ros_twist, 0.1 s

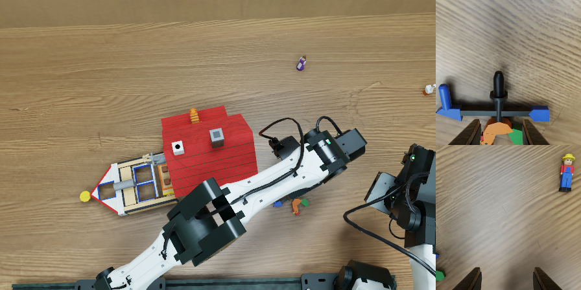R 188 -313 176, 39 -19 -90, -47 -88 -2, 34. L 236 -152 61, 5 3 -100, 45 -89 0, 26. Camera 34 36 906, 34 -1 -94, -3 -100 0

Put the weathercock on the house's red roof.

right_twist: {linear: {x: 0.000, y: 0.000, z: 0.000}, angular: {x: 0.00, y: 0.00, z: 0.00}}
right_gripper: {position: 0.033}
left_twist: {linear: {x: 0.004, y: 0.002, z: -0.032}, angular: {x: 0.00, y: 0.00, z: 0.00}}
left_gripper: {position: 0.026}
